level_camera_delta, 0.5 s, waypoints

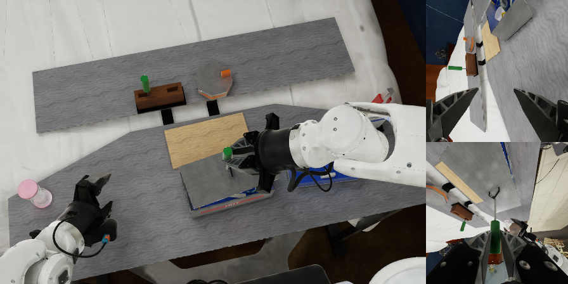R 29 776 274, -73 68 13, -18 -1 -98, 18. L -229 897 235, 26 66 70, -4 73 -68, 69. Camera 1143, 0 93 36, 100 0 0

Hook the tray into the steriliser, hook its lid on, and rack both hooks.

R498515493500499500482 L499500499491475475501
